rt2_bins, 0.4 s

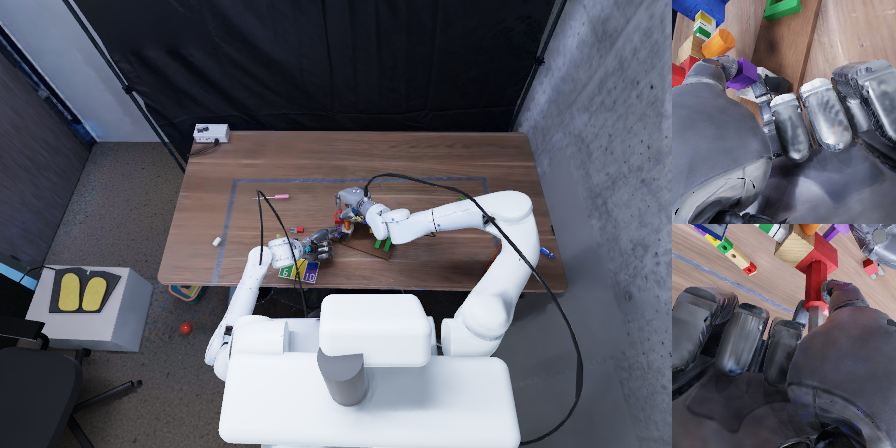R 523 55 164, 5 28 -96, -100 0 -5, 17, tips -49 -152 237, -46 -177 237, -25 -147 137, -3 -149 133, 15 -155 126. L 480 55 92, 29 -96 -6, -4 5 -100, 15, tips -68 154 224, -69 179 226, -35 153 129, -16 156 127, 5 164 120. Camera -160 41 1321, 48 2 -88, -1 -100 -2

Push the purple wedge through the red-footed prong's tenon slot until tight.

0 128 128 129 128 128 128 255 128 128 128 128 128 128 128 128 128 128 128 128 128 128 128 131 129 128 128 127 128 255 128 128 128 128 128 128 128 128 128 128 128 128 128 128 128
